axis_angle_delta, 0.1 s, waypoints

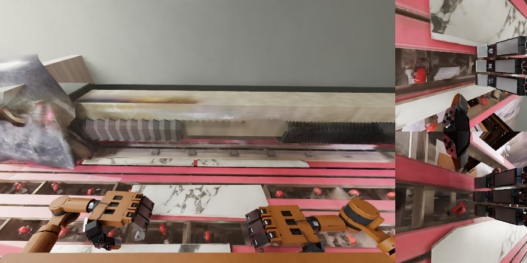R 184 -288 35, -25 -8 -97, -72 -65 24, 48, tips -132 -51 133, -147 -105 130, -126 -135 130, -101 -158 114. L 230 282 34, -32 12 -94, 62 -72 -30, 47, tips -133 59 130, -143 115 124, -117 140 123, -92 163 112. Base. Camera 84 1 716, 77 -1 -63, 0 -100 1

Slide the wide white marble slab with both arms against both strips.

right position: 0.0 0.0 0.2; rotation: 0.08 -0.95 -0.31 0.2; gripper: 4.7; thumb: 0.1 0.0 0.0; index: 0.0 0.0 0.0; middle: 0.0 0.0 -0.1; ring: 0.0 0.0 -0.1
left position: 0.0 0.0 0.0; rotation: -0.03 -0.80 0.60 0.7; gripper: 4.7; thumb: -0.1 0.0 0.0; index: 0.0 0.0 -0.1; middle: 0.0 0.0 -0.1; ring: 0.0 0.0 0.2
base: 0.0 0.0 0.0
